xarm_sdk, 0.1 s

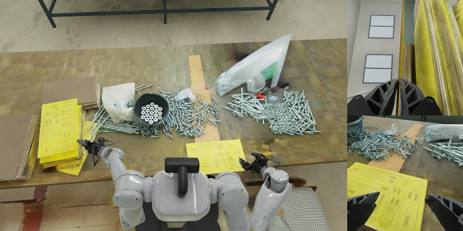R 257 -407 148, 75 32 -58, 39 -92 0, 79. L 322 587 179, 40 92 0, -1 0 -100, 3. Camera -180 40 1300, 53 -1 -85, 1 -100 2
right.set_servo_cartesian([257.0, -406.6, 147.7, 180.0, -54.4, 23.0])
right.set_gripper_position(850)
left.set_servo_cartesian([321.8, 587.3, 179.1, -90.0, 0.6, -23.4])
left.set_gripper_position(31)

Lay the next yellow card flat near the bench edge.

left.set_servo_cartesian([322.1, 587.2, 197.5, -89.7, 0.0, -23.4])
left.set_gripper_position(0)
